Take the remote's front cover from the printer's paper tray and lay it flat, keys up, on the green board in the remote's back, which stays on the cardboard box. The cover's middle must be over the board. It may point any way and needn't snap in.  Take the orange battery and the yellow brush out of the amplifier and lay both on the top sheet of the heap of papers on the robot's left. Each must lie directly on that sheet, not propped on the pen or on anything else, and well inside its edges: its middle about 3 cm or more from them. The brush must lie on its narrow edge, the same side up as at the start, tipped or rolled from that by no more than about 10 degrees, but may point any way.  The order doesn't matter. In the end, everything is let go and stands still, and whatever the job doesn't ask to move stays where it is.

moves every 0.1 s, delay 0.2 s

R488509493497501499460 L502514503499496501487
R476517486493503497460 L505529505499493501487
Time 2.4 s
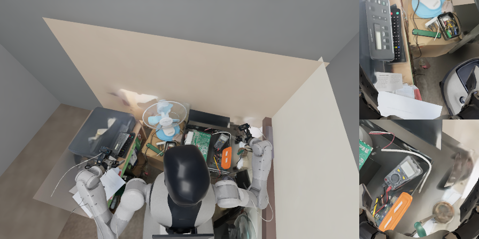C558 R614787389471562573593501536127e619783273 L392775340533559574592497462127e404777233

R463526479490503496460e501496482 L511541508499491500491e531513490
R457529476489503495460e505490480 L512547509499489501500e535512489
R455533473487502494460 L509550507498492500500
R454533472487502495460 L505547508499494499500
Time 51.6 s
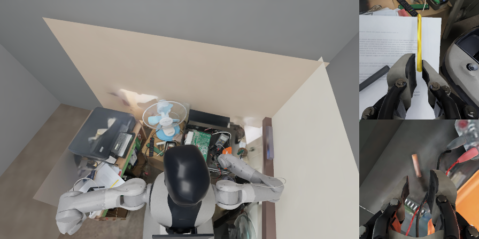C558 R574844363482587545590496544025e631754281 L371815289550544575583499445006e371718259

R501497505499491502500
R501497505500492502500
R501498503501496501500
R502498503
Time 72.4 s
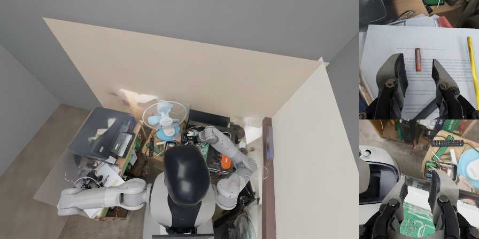C558 R502787365422563497496501600029e608771319 L360817312548551571583499445035e371718264

L498470498
L499483499
L499493500
L501499501
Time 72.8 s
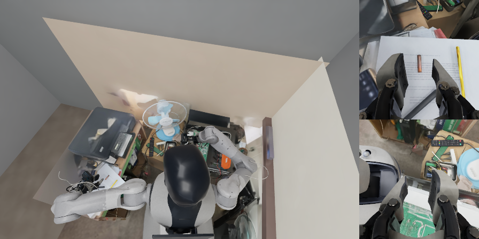C558 R502787365422563497496501600029e608771319 L359806311548551572583500445035e374711258

hold
hold
hold
hold
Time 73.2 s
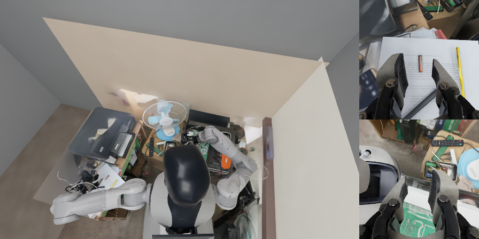C558 R502787365422563497496501600029e608771319 L358805311547551572584500445035e374710258

hold
hold
hold
hold
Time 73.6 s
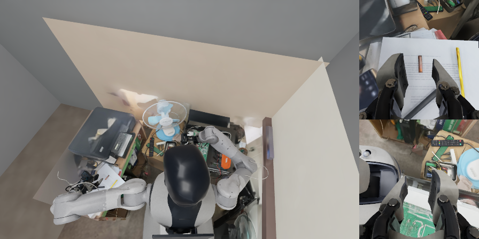C558 R502787365422563497496501600029e608771319 L359805312548550572584500445035e374710258

hold
hold
hold
hold
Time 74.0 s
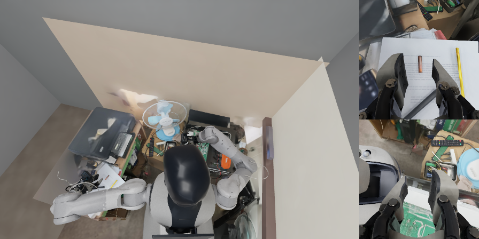C558 R502787365422563497496501600029e608771319 L359805312548550572583500445035e374710258

done
